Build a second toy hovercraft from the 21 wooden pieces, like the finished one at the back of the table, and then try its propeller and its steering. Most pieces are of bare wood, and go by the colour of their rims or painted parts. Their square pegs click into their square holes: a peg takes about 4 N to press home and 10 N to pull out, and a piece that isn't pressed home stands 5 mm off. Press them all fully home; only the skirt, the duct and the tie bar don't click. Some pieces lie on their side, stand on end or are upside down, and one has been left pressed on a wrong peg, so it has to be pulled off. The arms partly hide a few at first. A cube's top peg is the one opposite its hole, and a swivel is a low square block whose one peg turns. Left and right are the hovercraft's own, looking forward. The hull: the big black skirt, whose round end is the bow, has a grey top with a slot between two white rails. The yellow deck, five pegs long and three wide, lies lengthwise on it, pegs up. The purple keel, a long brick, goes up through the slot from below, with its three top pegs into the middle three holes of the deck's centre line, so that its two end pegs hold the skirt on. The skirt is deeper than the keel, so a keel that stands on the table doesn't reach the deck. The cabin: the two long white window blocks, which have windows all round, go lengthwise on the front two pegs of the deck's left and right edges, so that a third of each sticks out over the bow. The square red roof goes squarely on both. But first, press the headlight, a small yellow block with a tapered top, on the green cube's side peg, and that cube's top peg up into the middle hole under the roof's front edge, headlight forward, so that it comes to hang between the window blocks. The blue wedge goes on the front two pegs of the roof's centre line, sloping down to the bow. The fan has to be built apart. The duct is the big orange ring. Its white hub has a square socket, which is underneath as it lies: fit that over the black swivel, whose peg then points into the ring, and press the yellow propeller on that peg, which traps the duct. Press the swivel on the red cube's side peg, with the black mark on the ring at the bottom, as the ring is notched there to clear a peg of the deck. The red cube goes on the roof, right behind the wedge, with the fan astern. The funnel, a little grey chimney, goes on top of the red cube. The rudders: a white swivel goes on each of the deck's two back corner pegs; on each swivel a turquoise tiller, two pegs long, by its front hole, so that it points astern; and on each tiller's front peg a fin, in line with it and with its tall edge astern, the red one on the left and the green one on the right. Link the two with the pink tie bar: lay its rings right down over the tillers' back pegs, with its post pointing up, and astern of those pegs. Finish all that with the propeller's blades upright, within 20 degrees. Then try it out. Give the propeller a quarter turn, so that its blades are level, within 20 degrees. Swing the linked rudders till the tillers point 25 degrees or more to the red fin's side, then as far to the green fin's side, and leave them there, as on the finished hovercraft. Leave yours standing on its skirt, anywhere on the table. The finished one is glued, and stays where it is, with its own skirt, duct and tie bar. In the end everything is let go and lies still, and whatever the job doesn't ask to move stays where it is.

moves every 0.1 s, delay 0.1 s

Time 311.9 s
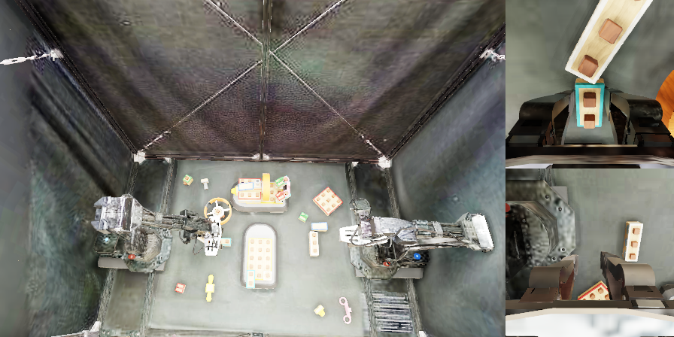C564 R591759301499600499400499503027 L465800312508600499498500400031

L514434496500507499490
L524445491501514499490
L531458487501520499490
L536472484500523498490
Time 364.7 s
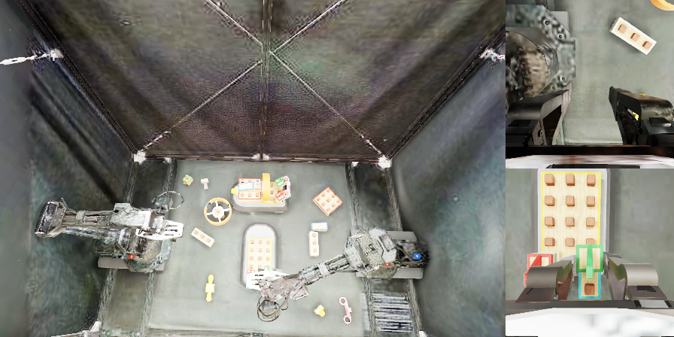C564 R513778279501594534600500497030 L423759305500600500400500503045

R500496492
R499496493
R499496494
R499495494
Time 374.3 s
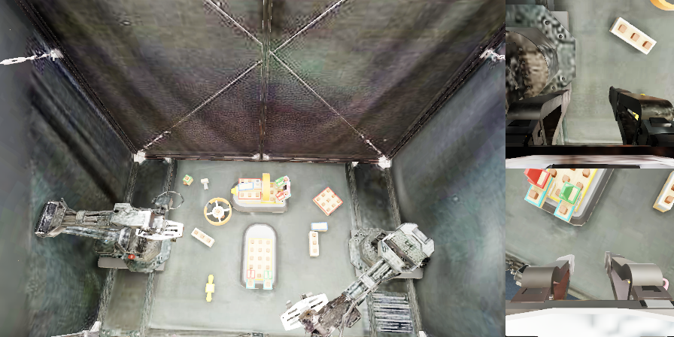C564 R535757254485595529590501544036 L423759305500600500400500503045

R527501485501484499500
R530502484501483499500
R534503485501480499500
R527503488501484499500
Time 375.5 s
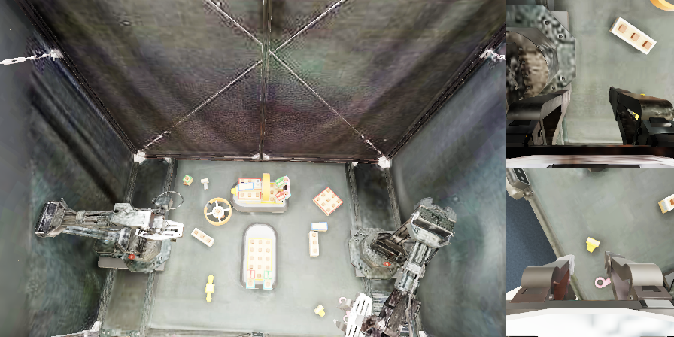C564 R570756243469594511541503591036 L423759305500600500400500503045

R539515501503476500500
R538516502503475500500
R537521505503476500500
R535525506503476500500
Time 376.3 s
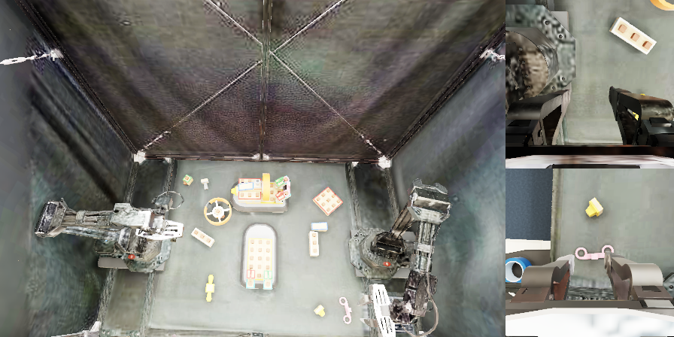C564 R590769245464593495495503600036 L423759305500600500400500503045

R507549504504495499500
R505546505504497499500
R505539505504498499500
R503534506504498499500
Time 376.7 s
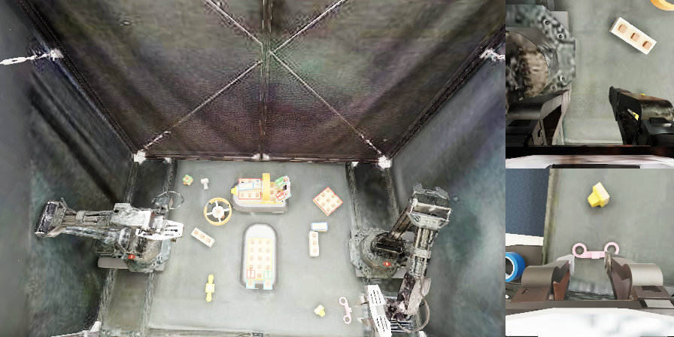C564 R591782245464593494493503600036 L423759305500600500400500503045

R503529506504498499500
R503526506504498499500
R502523507504499499500
R502521508504499499500
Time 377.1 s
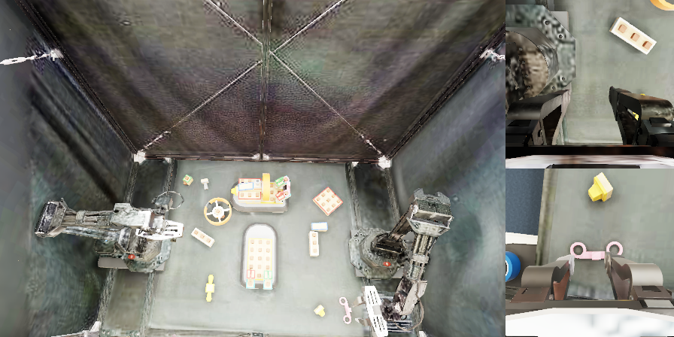C564 R591788244465593494491504600036 L423759305500600500400500503045

R502519508504499499500
R502519508505499499500
R502518508504500498500
R502518508504500498500
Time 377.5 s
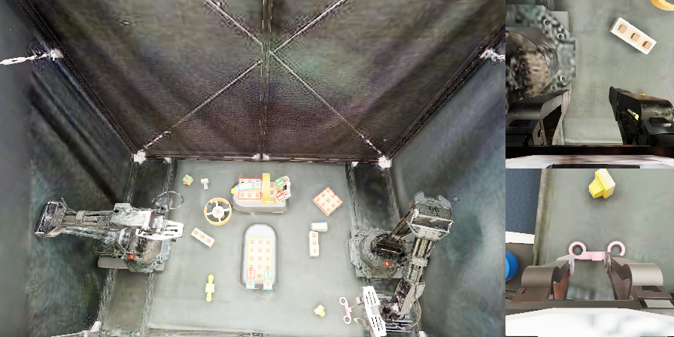C564 R591791244465593494491503600036 L423759305500600500400500503045

R502515509504500499500
R502512509504500499500
R502510508504499499500
R502510508505499499500
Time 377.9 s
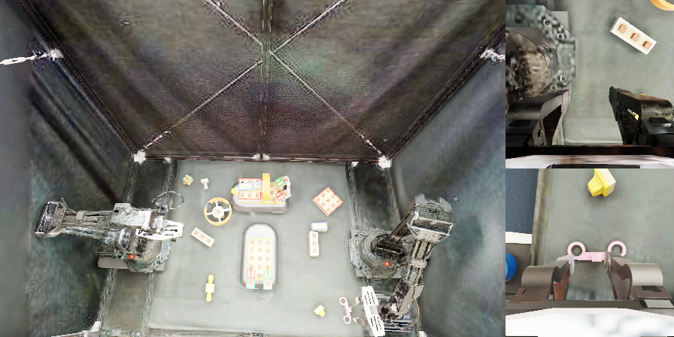C564 R591793244465593494491504600036 L423759305500600500400500503045

R502510508504499499500
R502510508504499499500
R502507506503499499500
R501504504
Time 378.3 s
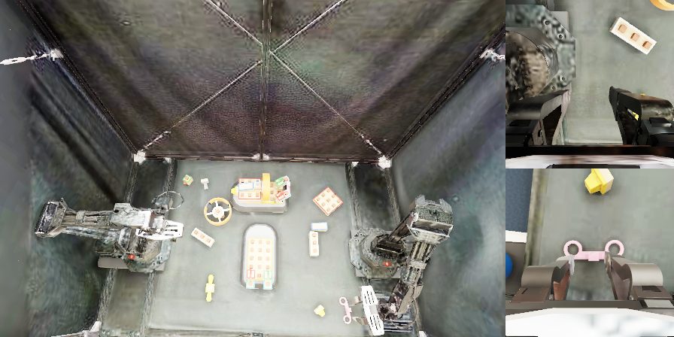C564 R591795246466594496491501600036 L423759305500600500400500503045

R501502503
hold
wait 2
R500503500
R499505501
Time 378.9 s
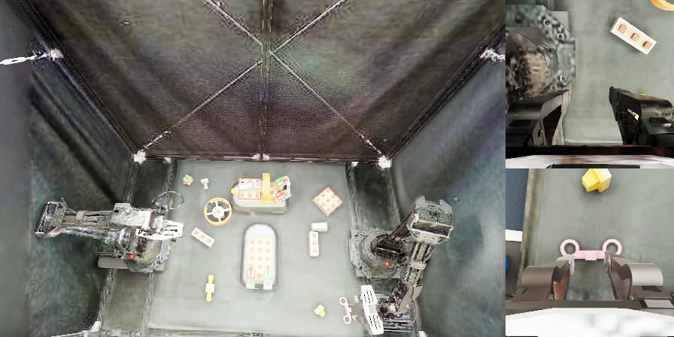C564 R591795246466594497491500600036 L423759305500600500400500503045

R499507500
R499508500
R498508500
R498508500
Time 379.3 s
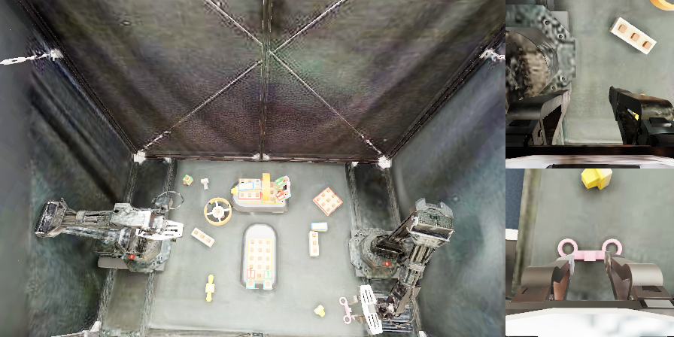C564 R591798246466594497490499599036 L423759305500600500400500503045

R498508499
R499508499
R499508500
R498508500
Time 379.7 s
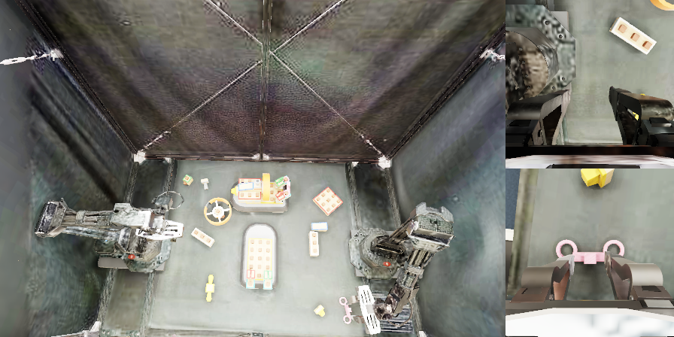C564 R591801246466594497490499599036 L423759305500600500400500503045

R498505499
R499502500
hold
hold
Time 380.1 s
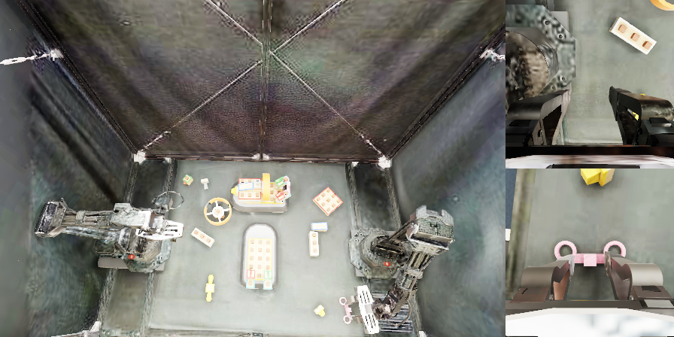C564 R590802246466594497489499599036 L423759305500600500400500503045

hold
hold
R499499500500501500464
R500499499500500500464
R500499499500500500478
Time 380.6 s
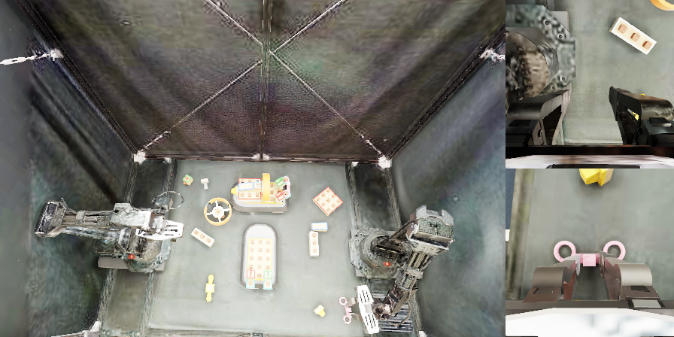C564 R590802247466594497490499600013 L423759305500600500400500503045

R500499499500500500488
R500499499499500500488
R500500499500500500488
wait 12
R497483498500502500490
R494466497500503500490
R483464491499510501490
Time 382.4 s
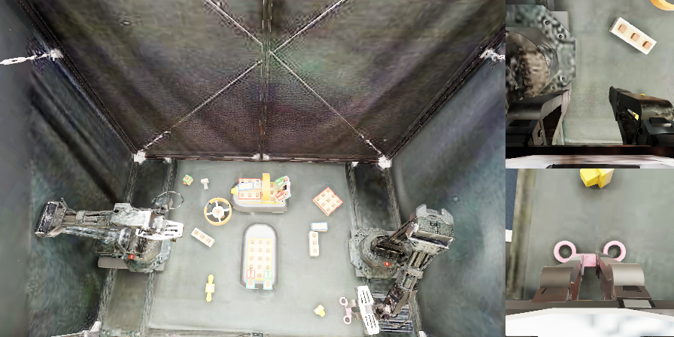C564 R589797246466594498491499600013 L423759305500600500400500503045

R473472487498517501490
R477484489499514501490
R475487491500515501490
R470487490500517501490
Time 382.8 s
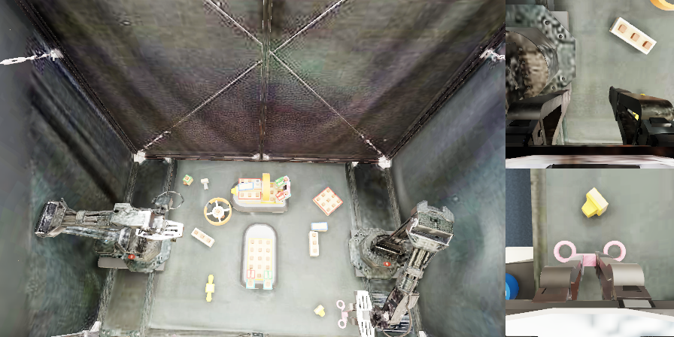C564 R582790242465594503508500600013 L423759305500600500400500503045

R475489493499514501490
R473489493499515501490
R470487492499517501490
R475489494499514501490
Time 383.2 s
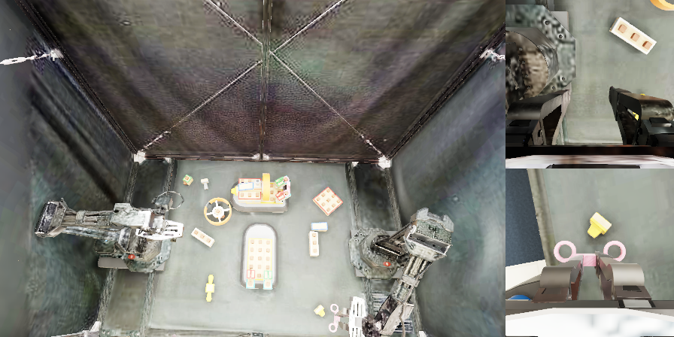C564 R572786239465593510527500596013 L423759305500600500400500503045

R472488497499515501490
R468487497499517501490
R474490498499514500490
R472489500499515501490
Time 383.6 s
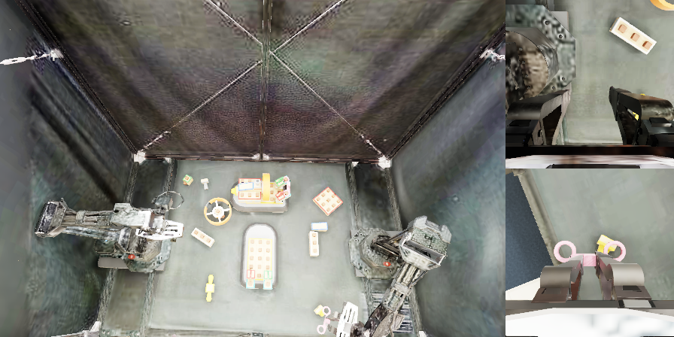C564 R562783238467593516544500590013 L423759305500600500400500503045

R468487499499517501490
R474489500499514501490
R471489503499515501490
R468488504499517501490
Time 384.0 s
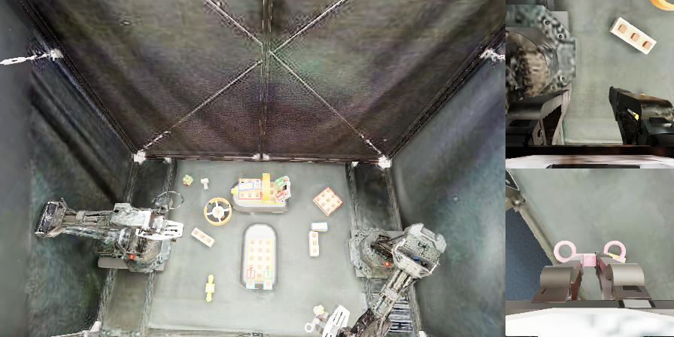C564 R552780238470593521559501581013 L423759305500600500400500503045

R475489503498514501490
R472489507498515501490
R468488507498517501490
R475489507499514501490
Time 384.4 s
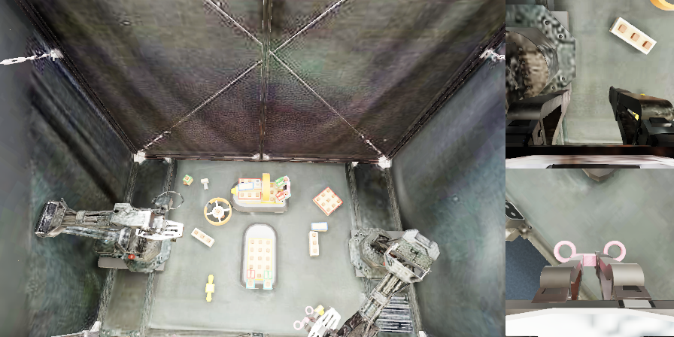C564 R542777239474593526573501568013 L423759305500600500400500503045

R472488511499515501490
R469487510499517501490
R476490508498513501490
R473489514498515501490
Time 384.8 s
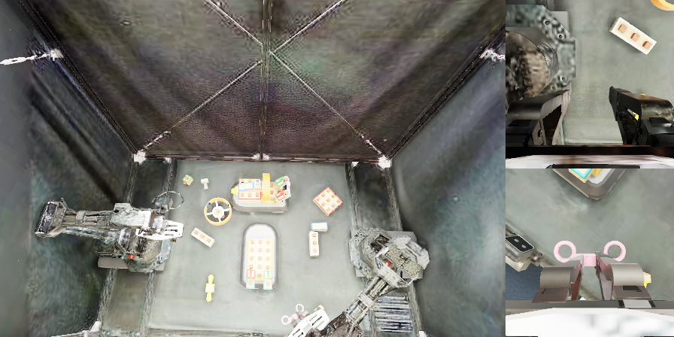C564 R533775244480593530585501553013 L423759305500600500400500503045

R470488515498517501490
R477489511498514501490
R475489516499515501490
R472488518498517502490
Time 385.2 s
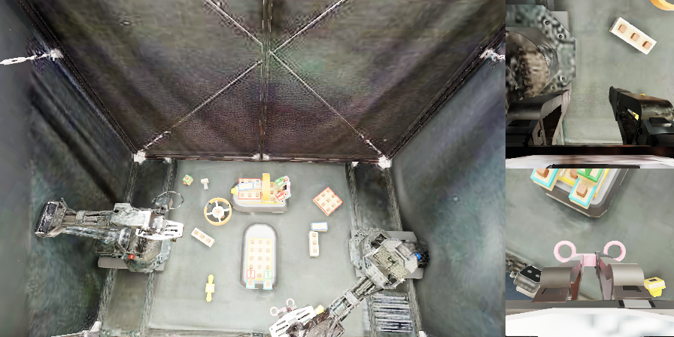C564 R524774248485593532592501538013 L423759305500600500400500503045

R478489514498513502490
R477489520498515502490
R475488522498517501490
R480489517499514501490
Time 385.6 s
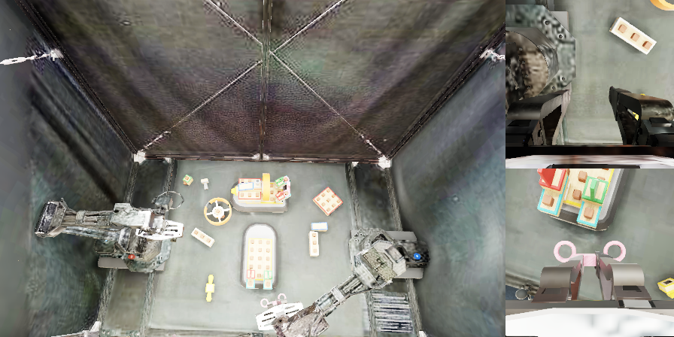C564 R515772254492594534598501520013 L423759305500600500400500503045

R481489520499513501490
R482490518498512502490
R483490517498512502490
R487490515498510502490
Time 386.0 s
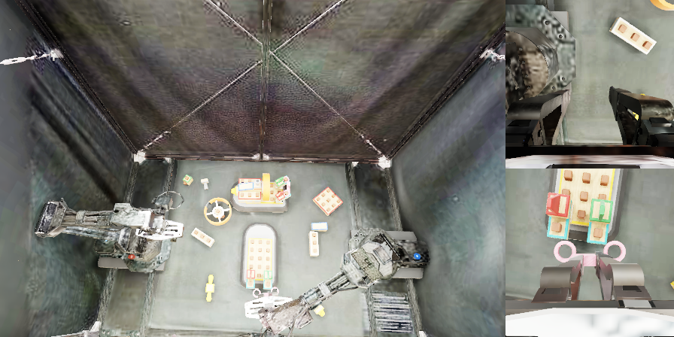C564 R509771261498594534600501505013 L423759305500600500400500503045

R491495510499507502490
R494500506499505502490
R495501503499503502490
R495500503498503502490
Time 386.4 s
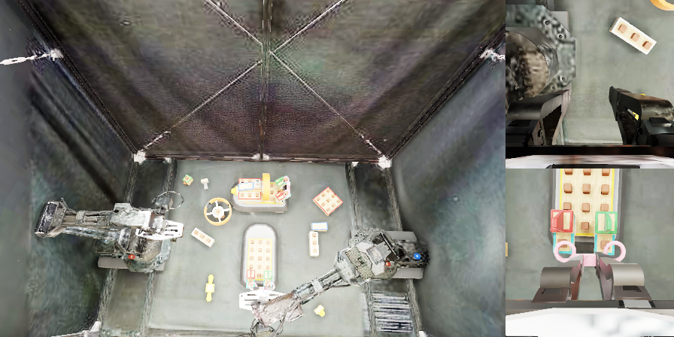C564 R507773264501594535600500498013 L423759305500600500400500503045

R495499504498503502490
R495499504499503503490
R495497503499502503490
R496496502
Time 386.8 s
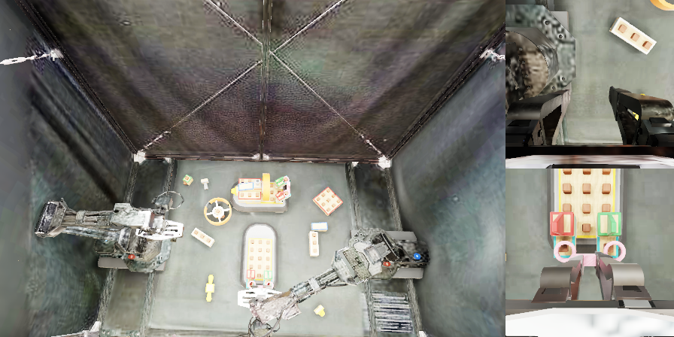C564 R506775265501594534600500496013 L423759305500600500400500503045

R498494502
R498493503
R499492502
R499492502
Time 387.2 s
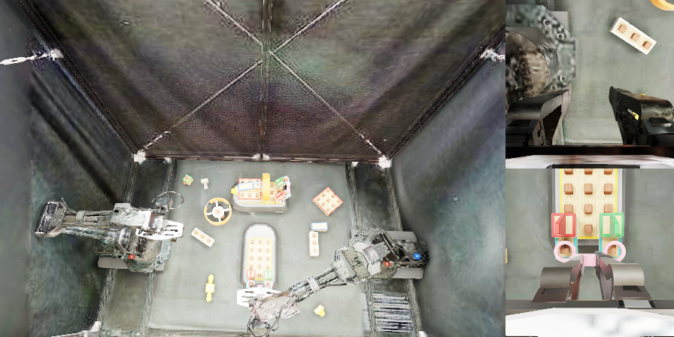C564 R505776266501594534600500495013 L423759305500600500400500503045

R499492501
R499493501
R499493501
R500493500
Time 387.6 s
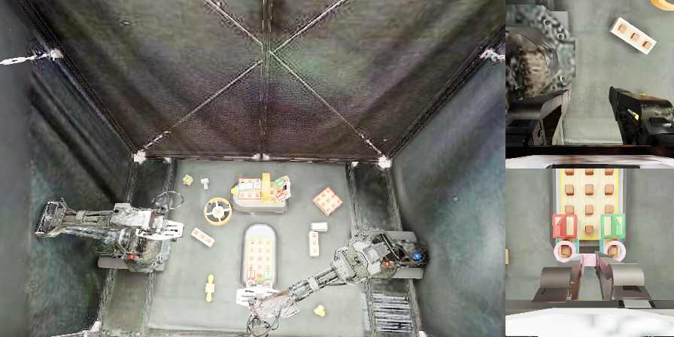C564 R505776266501594534600501495013 L423759305500600500400500503045

R500493500
R501496500
R501498500
hold
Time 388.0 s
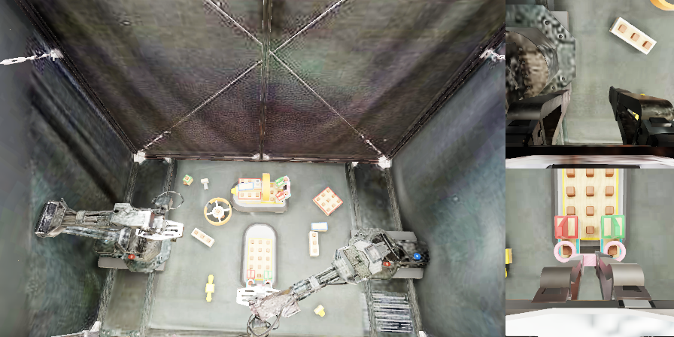C564 R505774266500594533600502495013 L423759305500600500400500503045

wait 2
R500503500
R499505501
R499506502
R499506501
R500505502
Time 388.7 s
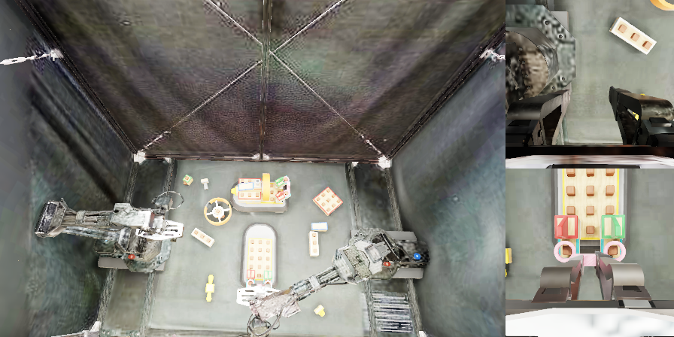C564 R505775266499594533600502495013 L423759305500600500400500503045

R499504502
R499504501
R500504501
R500503500
R500503500
R500502501
R500503500
R500502501
R500502501
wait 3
R500504500
R500505500501500499490
R501506501
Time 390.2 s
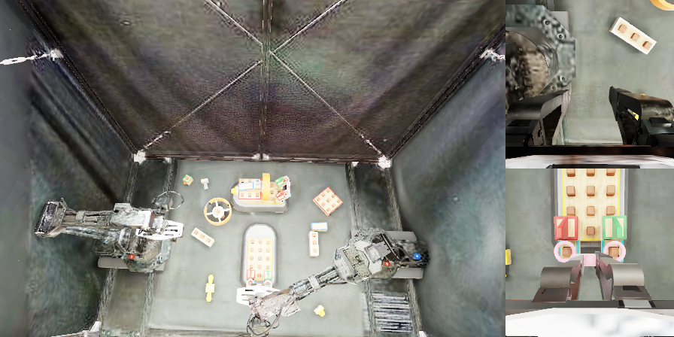C564 R505776267500594533600502495013 L423759305500600500400500503045

R501505499501500498490
R501504499
R500505499
R500503499
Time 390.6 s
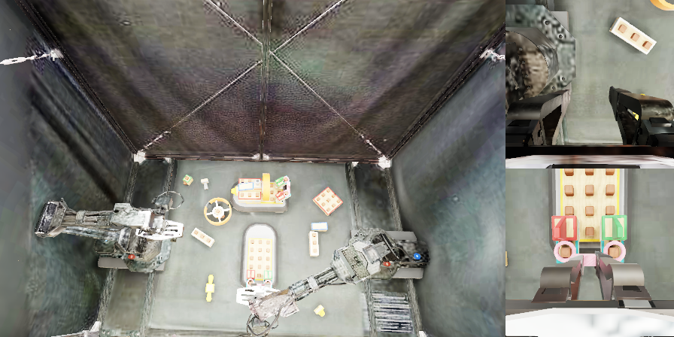C564 R505778267501594534600501495013 L423759305500600500400500503045

R500504500
R500502499
R500502499
R500503499
R501503499
R500503499
R500503500
R500503500
R501504500
R501504500500500498490
R500504501
R500499500
R499497500
R499497500
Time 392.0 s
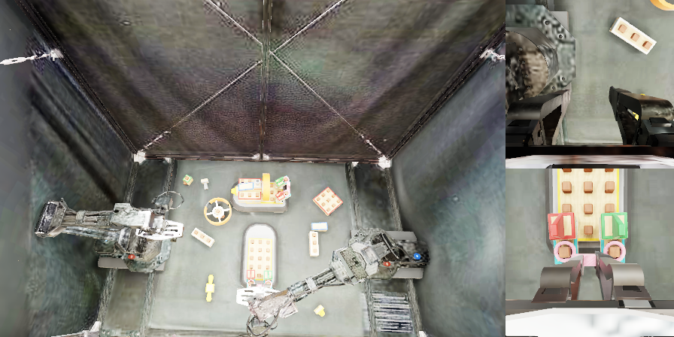C564 R505780267503594534600499495013 L423759305500600500400500503045

R499498500
R499498500
R499498501
R499498501
R499498500
R499498500
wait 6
R500500500
R500502500
R500503501
R501505500
R501504500
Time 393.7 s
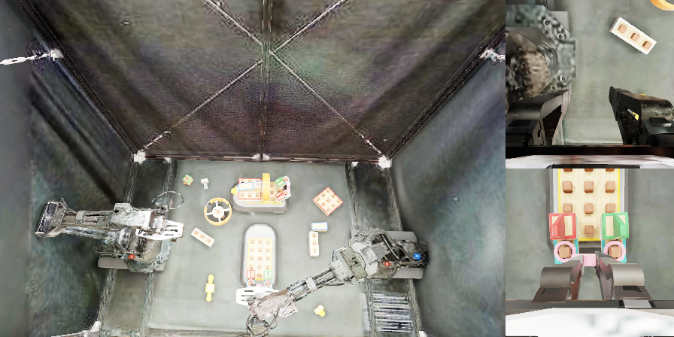C564 R505780267502594534600500495013 L423759305500600500400500503045

R502504501
R502504501
R502504501
R503504500
R503504501
R503504501
R502503500
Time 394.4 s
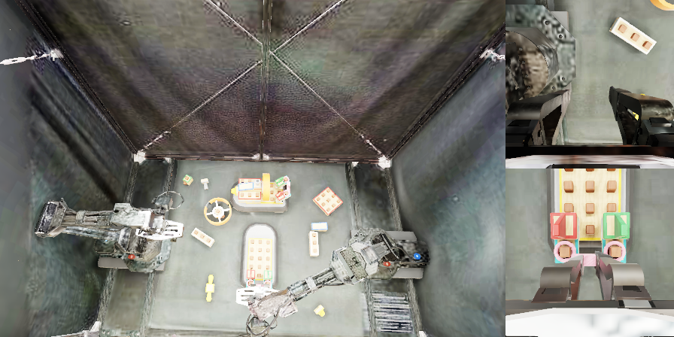C564 R505780267501594534600500495013 L423759305500600500400500503045

R502504501
R502502501501500499516
R502499501501500499516
R502499500500500499513
hold
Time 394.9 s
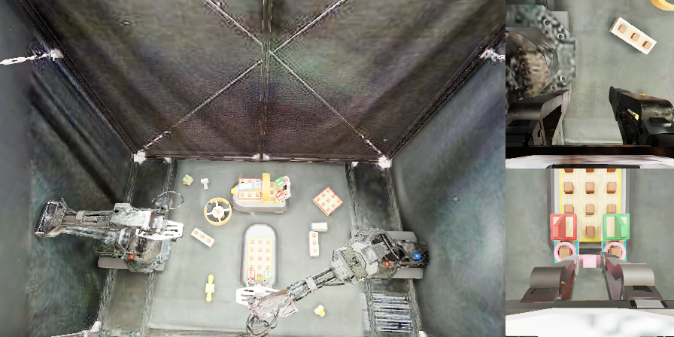C564 R505780267502594534600500495027 L423759305500600500400500503045

hold
R501499498
R501499498
R500499498
hold
R501484498500501500500 L508505501499494500508
R500469496500502501500 L515510502499487500508
R499465495 L516511502500486500505
